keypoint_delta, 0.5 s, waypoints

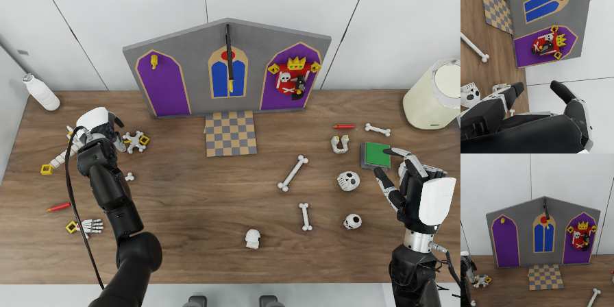R 320 601 250, -41 37 83, 11 -89 45, 38, tips -10 125 179, -7 184 173, -12 129 110, -34 125 105, -51 127 109. L -311 794 411, 39 92 8, -26 2 97, 68, tips 58 110 171, 53 201 164, 41 131 105, 62 128 97, 78 128 96. Camera 849, 0 91 41, 100 0 0

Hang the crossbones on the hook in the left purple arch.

R500500500499506497501494503t500500500i500500500m500500500 L520543504498501508502500494t500500500i500500500
